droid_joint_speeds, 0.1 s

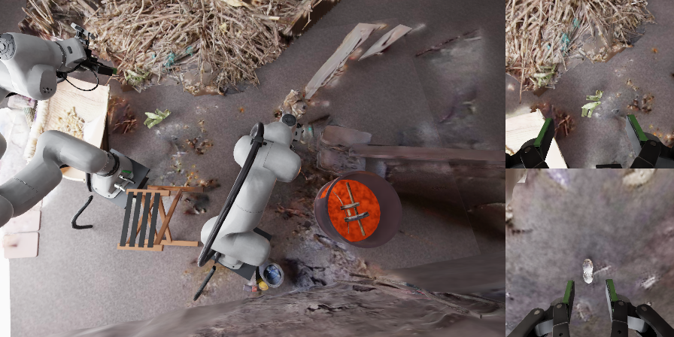R joints 7 49 -2 -114 4 162 30, 565 -321 38, -1 0 -100, -45 -89 1, 45. L joints 4 -63 6 -161 2 127 10, 353 412 561, 50 0 -87, -1 -100 -1, 91. Camera 91 -384 1424, 19 10 -98, 47 -88 0

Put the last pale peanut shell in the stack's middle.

[0.01, 0.04, -0.01, 0.04, 0.00, -0.01, -0.01, 0.51, 0.00, 0.00, 0.00, 0.00, 0.00, 0.00, 0.00, 0.00]
